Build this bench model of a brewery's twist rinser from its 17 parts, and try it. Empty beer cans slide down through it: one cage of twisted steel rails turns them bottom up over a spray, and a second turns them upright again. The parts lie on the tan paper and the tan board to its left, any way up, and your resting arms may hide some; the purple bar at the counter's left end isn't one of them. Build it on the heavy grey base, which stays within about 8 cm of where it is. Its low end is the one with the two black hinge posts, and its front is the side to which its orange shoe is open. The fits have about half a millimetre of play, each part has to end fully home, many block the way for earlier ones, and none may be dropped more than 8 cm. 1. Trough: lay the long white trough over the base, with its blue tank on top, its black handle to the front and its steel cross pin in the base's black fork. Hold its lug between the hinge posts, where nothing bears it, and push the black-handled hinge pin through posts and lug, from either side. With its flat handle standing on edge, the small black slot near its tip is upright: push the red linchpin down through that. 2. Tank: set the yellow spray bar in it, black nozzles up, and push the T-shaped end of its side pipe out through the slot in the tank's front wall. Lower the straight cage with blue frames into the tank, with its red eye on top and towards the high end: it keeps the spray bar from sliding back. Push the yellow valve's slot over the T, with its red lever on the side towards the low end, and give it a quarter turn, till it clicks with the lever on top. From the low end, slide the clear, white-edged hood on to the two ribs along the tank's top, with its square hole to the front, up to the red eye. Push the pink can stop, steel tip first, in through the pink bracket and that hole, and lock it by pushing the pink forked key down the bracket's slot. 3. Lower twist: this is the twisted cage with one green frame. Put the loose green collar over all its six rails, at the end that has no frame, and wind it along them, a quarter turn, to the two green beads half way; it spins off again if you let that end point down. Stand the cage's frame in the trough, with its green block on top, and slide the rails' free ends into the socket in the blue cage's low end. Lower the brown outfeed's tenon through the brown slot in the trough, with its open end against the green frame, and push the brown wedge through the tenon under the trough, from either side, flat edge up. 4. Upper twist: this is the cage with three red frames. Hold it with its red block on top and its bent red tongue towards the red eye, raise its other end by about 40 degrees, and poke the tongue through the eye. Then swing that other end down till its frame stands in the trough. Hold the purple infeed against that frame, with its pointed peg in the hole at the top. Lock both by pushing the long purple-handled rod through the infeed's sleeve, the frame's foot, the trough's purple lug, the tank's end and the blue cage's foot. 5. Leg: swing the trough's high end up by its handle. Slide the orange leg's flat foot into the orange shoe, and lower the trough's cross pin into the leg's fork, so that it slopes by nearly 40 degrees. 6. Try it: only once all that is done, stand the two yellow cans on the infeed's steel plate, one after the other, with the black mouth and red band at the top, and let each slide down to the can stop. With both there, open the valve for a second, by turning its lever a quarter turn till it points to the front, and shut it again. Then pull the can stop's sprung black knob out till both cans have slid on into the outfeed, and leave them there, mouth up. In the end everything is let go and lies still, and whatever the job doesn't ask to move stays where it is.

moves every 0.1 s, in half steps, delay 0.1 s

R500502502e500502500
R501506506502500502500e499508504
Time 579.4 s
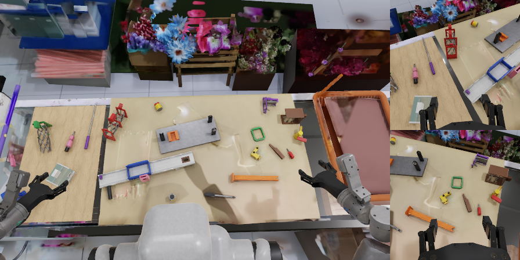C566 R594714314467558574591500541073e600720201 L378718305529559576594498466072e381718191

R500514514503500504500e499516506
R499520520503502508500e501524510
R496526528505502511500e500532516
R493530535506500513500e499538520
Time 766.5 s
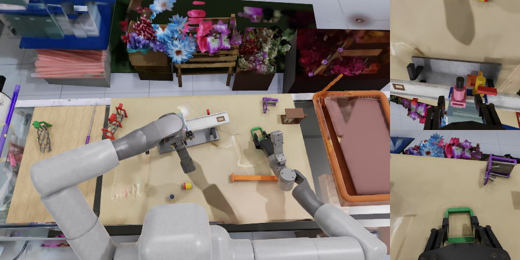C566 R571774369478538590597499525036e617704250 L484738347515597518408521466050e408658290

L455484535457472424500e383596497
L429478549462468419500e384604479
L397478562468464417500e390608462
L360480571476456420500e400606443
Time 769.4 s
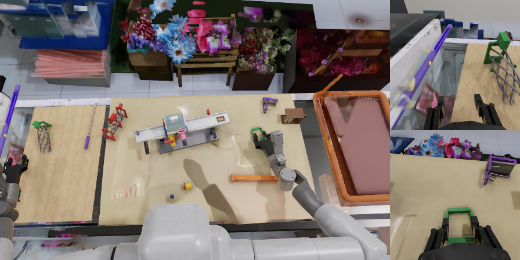C566 R571774369478538590597499525036e617704250 L301769337470532590595500531050e361698228

L476514469492490499500e503490494
L497502496
hold
hold
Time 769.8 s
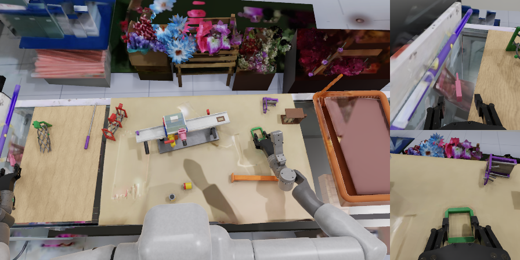C566 R571774369478538590597499525036e617704250 L295772330464538585592501539050e362696227

hold
L499506504498500500477
L497510508498498500477
L495506507500498500485
L497504508
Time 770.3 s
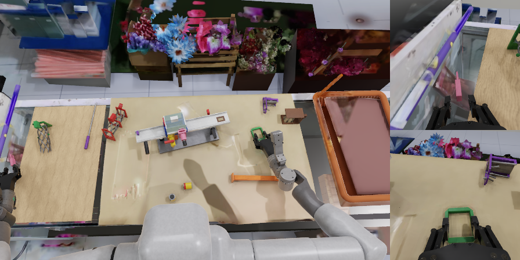C566 R571774369478538590597499525036e617704250 L295774330463539584592501540029e362696227

L495504507
L497506508
L497506506
L497506506
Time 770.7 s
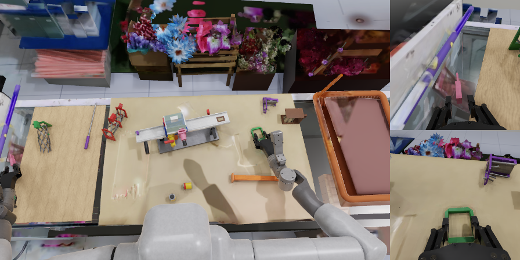C566 R571774369478538590597499525036e617704250 L294775332463539584592501540027e361698229

L498506504
L498506504
L498506504
L498504504
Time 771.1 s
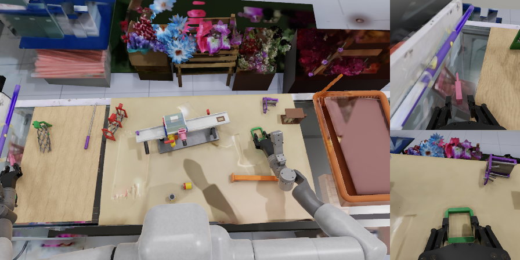C566 R571774369478538590597499525036e617704250 L294776333463539584592501540027e361699230

L498504504
L498506504
L498506504
L498506502
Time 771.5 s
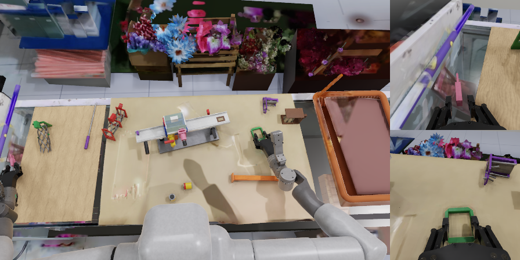C566 R571774369478538590597499525036e617704250 L294777334463539584592501540027e361699231

L498506502
L498506504
L500504502
L500504500
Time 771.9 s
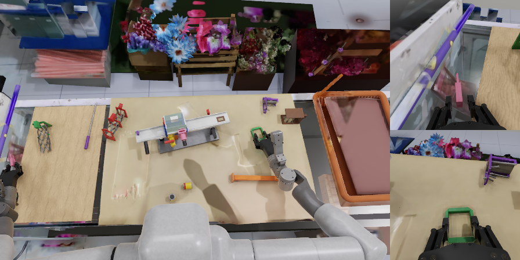C566 R571774369478538590597499525036e617704250 L293778335463539584592501540027e360700232

hold
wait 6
L500500500500502500474
L500500500500502500474
L498500500500500500486
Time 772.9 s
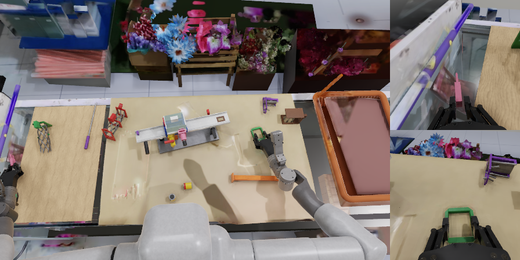C566 R571774369478538590597499525036e617704250 L293778335464539585592501539012e360700232

L500500500500500500492
L500500500500500500492
L500500500500500500492
L500464500
L500430500
L496402503
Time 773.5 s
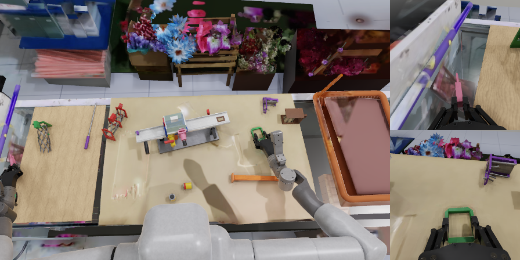C566 R571774369478538590597499525036e617704250 L294775334464540584592501539009e361699231

L497402506
L499438506
L499474504
L502496502
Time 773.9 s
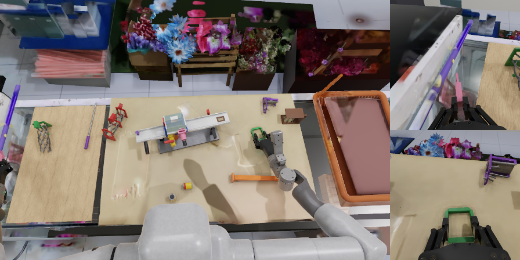C566 R571774369478538590597499525036e617704250 L293761334464539585592501539009e362695224

L500496500
L500496500
L498496502
L498496502
L500496502
L500496502
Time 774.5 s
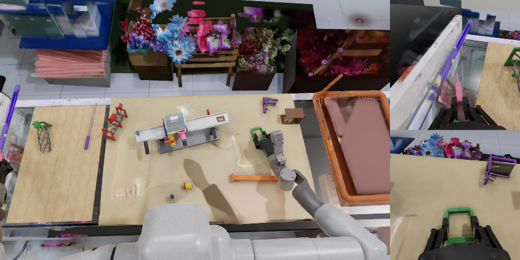C566 R571774369478538590597499525036e617704250 L293761334464539585592501539009e362695224

L500496502
L500496502
L500496502
L500496502
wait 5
Le500500498
L504500502499502504492e500502498
L507500505497504510492e500502498
L511502507496506514492e500504498
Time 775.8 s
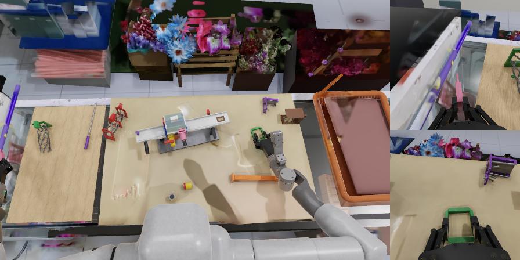C566 R571774369478538590597499525036e617704250 L294760335463538585592503538009e362695224

L515498512498508518492e500508498
L520498517497510520492e500510498
L527494524499514524492e498512498
L535490529500518528492e498514500
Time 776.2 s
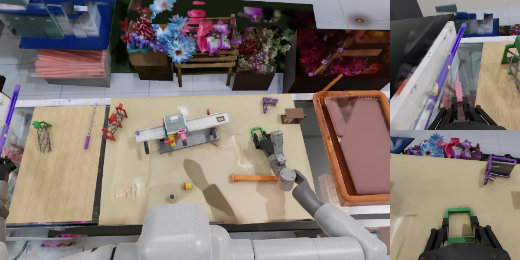C566 R571774369478538590597499525036e617704250 L297759338464535586593518532009e362696223

L542486534502518529492e498514500
L550480537504520531492e498514500
L559476542506524533492e498516500
L569472543508526533492e498516500
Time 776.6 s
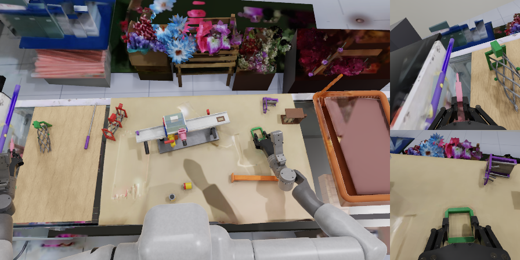C566 R571774369478538590597499525036e617704250 L306755345470525592589541519009e362699223

L581466545510528534492e498516500
L591462544514530534492e500516502
L601460543516530534492e498518504
L610460538516532532492e499516504
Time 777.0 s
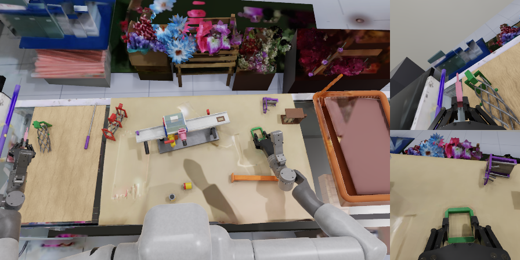C566 R571774369478538590597499525036e617704250 L323747354485511598577563505009e362702223

L619458533518536531492e499516504
L624460526519536529492e499516506
L627462518519536527492e499514506
L628464508519536527492e499514506
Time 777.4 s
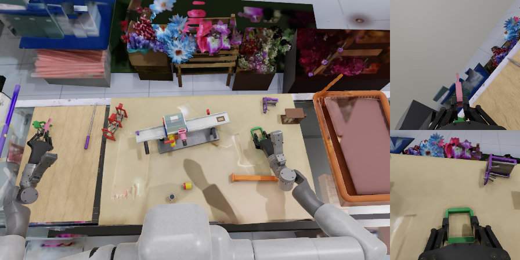C566 R571774369478538590597499525036e617704250 L348738360510497599560580496009e362706224

L623468500519534525492e499512506
L620472493518534520492e499512506
L614478488516534520492e499512508
L603482483516532518492e499510508
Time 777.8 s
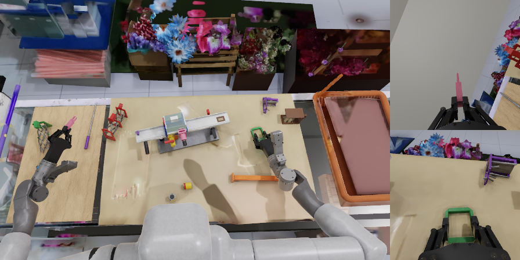C566 R571774369478538590597499525036e617704250 L373732360536488592542590495009e362708225

L591486481514528516492e499508508
L579492480510524513492e499506506
L567494480509522509492e499506504
L555496483507518507492e499504504
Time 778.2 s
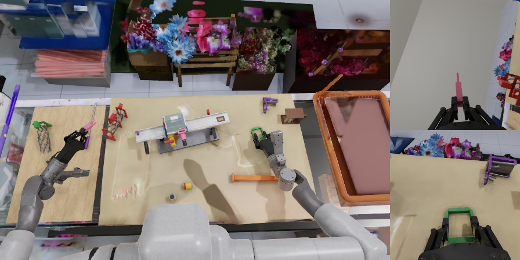C566 R571774369478538590597499525036e617704250 L391729355555485582530595497009e361710226

L538498487503512506492e500502502
L523500491501506504492e500500500
L508500497e500500500
L502504498
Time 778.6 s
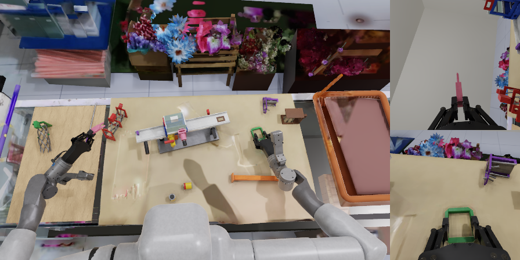C566 R571774369478538590597499525036e617704250 L398728353562485577526597498009e361710227

L500504498
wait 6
L506500503500502502492e499498506
L521496507503508506492e496496518
L542492515508514515492e493492535
L562488522511520522492e492486549
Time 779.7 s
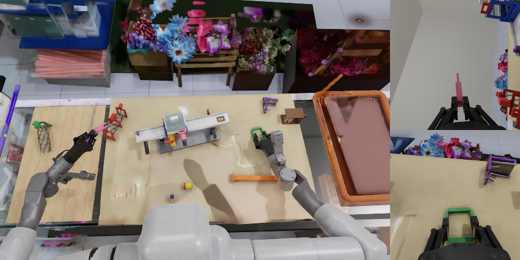C566 R571774369478538590597499525036e617704250 L402729354565487575522598498009e361709229

L580484524515526528492e492480563
L596482522518532535492e497474574
L608484520521536541492e500468583
L617486517525540543492e507460592
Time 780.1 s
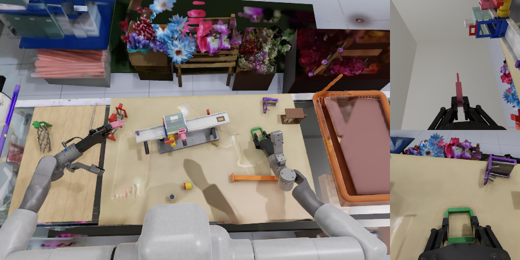C566 R571774369478538590597499525036e617704250 L419726358581497558499600507009e360705243

L621484513530542548492e516450597
L622488507532544552492e526444598
L621494501534548553492e536438597
L615498498536548553492e548434595
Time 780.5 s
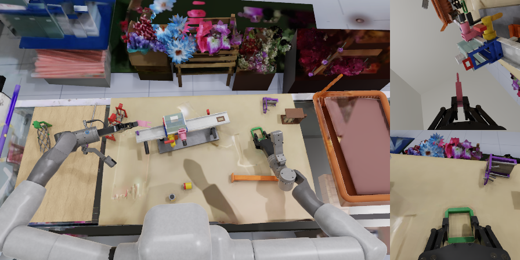C566 R571774369478538590597499525036e617704250 L444726359593520532469589533009e364695262

L605502495537548555492e557430588
L596504494537548557492e567428579
L585504497535546555492e576428570
L575504497536544553492e581430559
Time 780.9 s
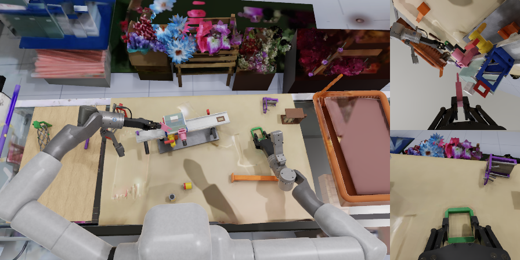C566 R571774369478538590597499525036e617704250 L465728358584553509455559567009e376681279

L563506500534542553492e583436549
L552504501532538548492e582442539
L546498504529534544492e579446528
L537498507525530539492e576454522
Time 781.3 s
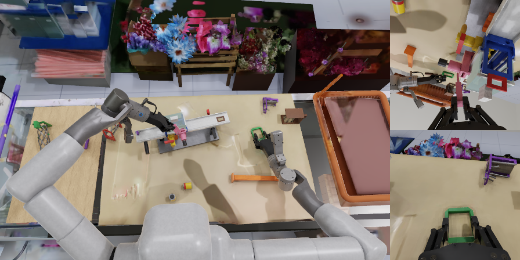C566 R571774369478538590597499525036e617704250 L476731358560580503463524590009e392668289

L531496508522524535492e567462515
L523494507519520529492e553472509
L520494505514514520492e540480505
L514494504509508511492e522488501
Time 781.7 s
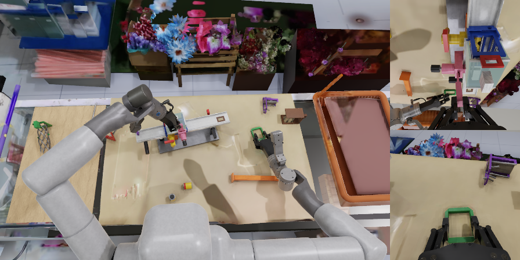C566 R571774369478538590597499525036e617704250 L481731359540591508475503597009e404661292

L506496501e510494499
L504496501
hold
hold
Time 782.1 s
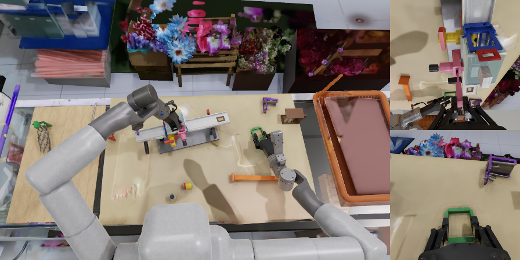C566 R571774369478538590597499525036e617704250 L482730360537592509478499597009e407660292

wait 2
L500502500
L500506500
L498508500
L498510498
L498510500
L498510500
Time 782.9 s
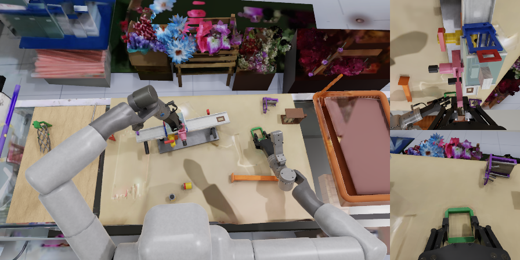C566 R571774369478538590597499525036e617704250 L482731360537592509478499597009e407660292

L498510500
L500510498
L500508498
L500508500
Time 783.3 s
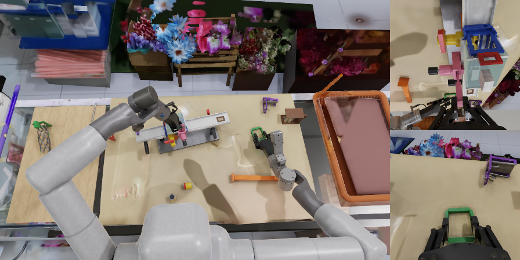C566 R571774369478538590597499525036e617704250 L482732360537592509478499597009e406660292

L500508500
L500508500
L498508500
L500508498
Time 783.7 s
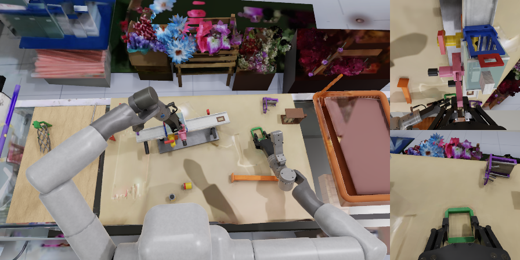C566 R571774369478538590597499525036e617704250 L482733360537592509478499597009e406661292

L500508498
L500508498
L500510500
L500510500
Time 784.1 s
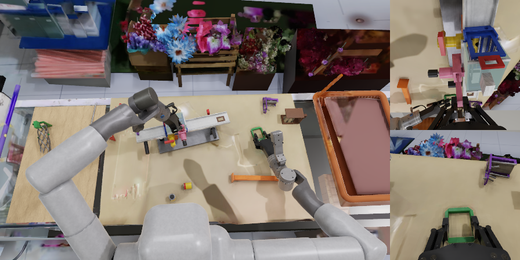C566 R571774369478538590597499525036e617704250 L482734360537592509478499597009e406661293

L500508500
L500508500
L500508500
L500508500
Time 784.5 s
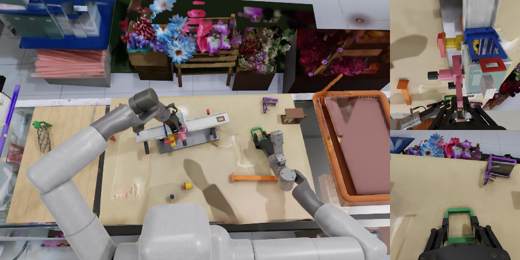C566 R571774369478538590597499525036e617704250 L482735360537592509478499597009e406661293

L500510500
L500510500
L500510500
L500510500
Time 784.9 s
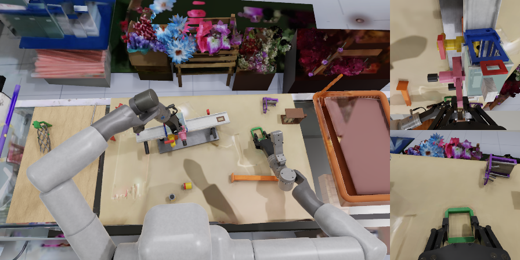C566 R571774369478538590597499525036e617704250 L482736360537592509478499597009e406662293

L500510500
L500506500
L500506500
L500508500e491512505
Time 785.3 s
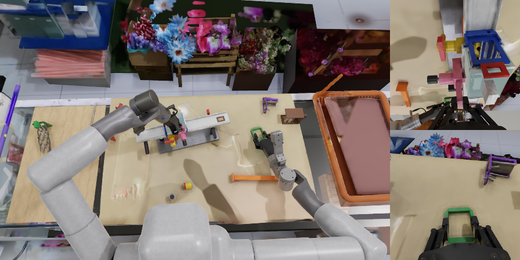C566 R571774369478538590597499525036e617704250 L482737360537592509478499597009e406662294

L500510500e491512505
L502506500
L500504500
L500504500
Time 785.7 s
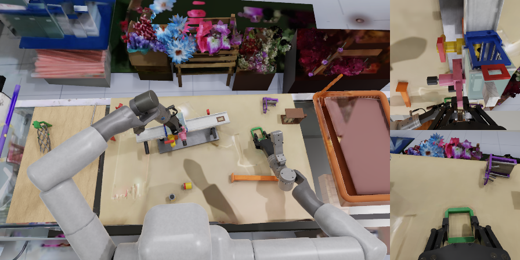C566 R571774369478538590597499525036e617704250 L482738360537592509478499597009e405664294

L500504500
L500504500
L500504500
L500504500
L500504500
L500504500500500498514
L500504500500500498509
L500504498498500500506
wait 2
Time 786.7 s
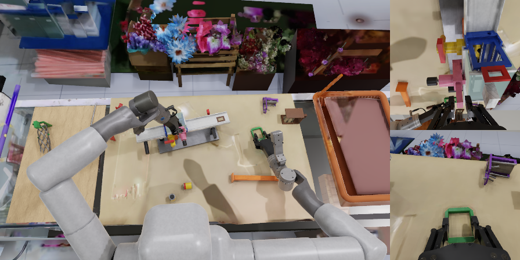C566 R571774369478538590597499525036e617704250 L481739360538592509478500597018e404664294

hold
L490472497
L478440495
L482450502
L491482505
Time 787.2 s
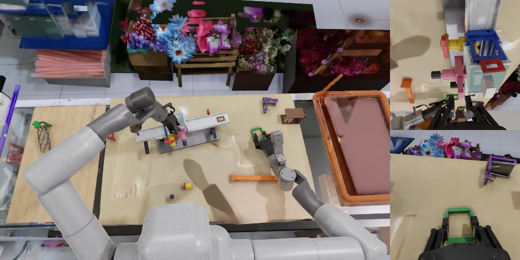C566 R571774369478538590597499525036e617704250 L479732359538592508478501598018e404662292

hold
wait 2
L491496509502496500500e494500497
L469490534507486495500e477508493
L435480570514474488500e453518486
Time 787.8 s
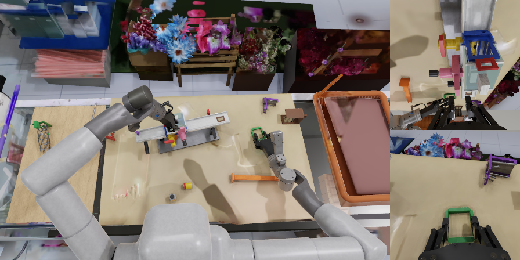C566 R571774369478538590597499525036e617704250 L477731361538592511475499597018e402662291

L393474597517460480500e430530477
L347476612519446478500e415542467
L298484613521436478500e407552456
L257496600519428478500e406562444
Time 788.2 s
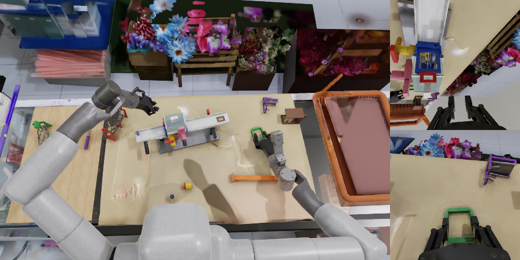C566 R571774369478538590597499525036e617704250 L452726381542583536445491583018e388669285

L220516575517422480500e408570432
L193540540512418483500e415574423
L184562496508418485500e426576416
L191580455503420488500e441574412
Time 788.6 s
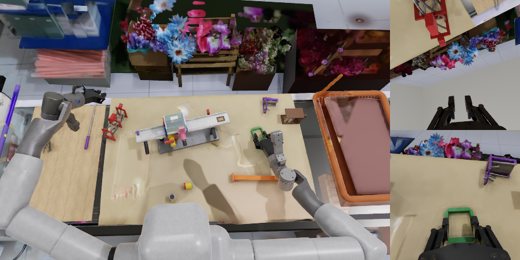C566 R571774369478538590597499525036e617704250 L393730394522573565408493539018e371682271

L216590422499426490500e455570414
L257592401497434492500e468562419
L306586395495444493500e479550431
L362568410495460495500e486538448
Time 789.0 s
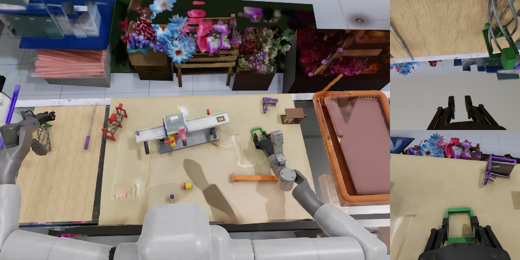C566 R571774369478538590597499525036e617704250 L337747378491572569401499488018e362696255

L421542442496476498500e494522469
L471514478500490500500e498508488
L496500498
L502496502
